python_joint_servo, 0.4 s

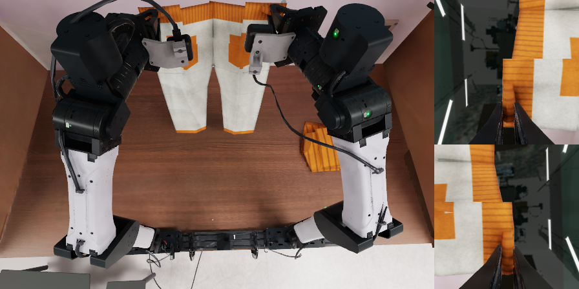R joints 19 96 135 -44 -3 -85, 416 -94 580, 92 37 -8, 11 -5 99, 12. L joints -16 93 134 -46 1 86, 412 137 580, 96 -27 -10, -11 -4 -99, 12. Camera 27 30 901, 36 -2 -93, -3 -100 1
right.servo_j([0.329, 1.680, 2.353, -0.760, -0.046, -1.485])
right.gripper.move(0.012)
left.servo_j([-0.271, 1.631, 2.334, -0.800, 0.016, 1.503])
left.gripper.move(0.012)

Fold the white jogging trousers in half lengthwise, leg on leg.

right.servo_j([0.308, 1.722, 2.326, -0.723, -0.047, -1.502])
right.gripper.move(0.000)
left.servo_j([-0.241, 1.667, 2.298, -0.748, 0.048, 1.503])
left.gripper.move(0.000)
